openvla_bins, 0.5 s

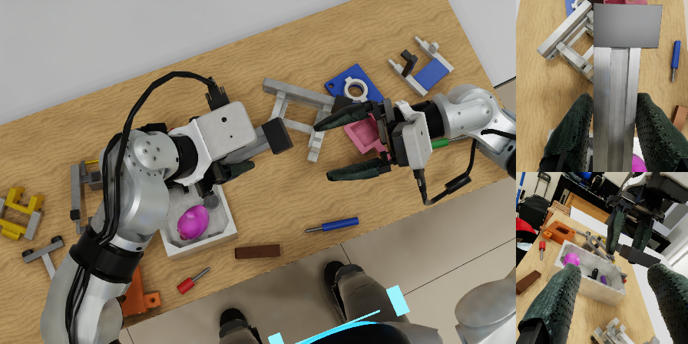R 87 -26 774, -96 29 1, -28 -91 -29, 53. L -25 -25 799, 56 -10 83, 38 91 -15, 29. Camera 951, 0 -26 -97

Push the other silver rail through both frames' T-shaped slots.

124 124 129 198 127 121 183 128 129 128 128 125 130 0
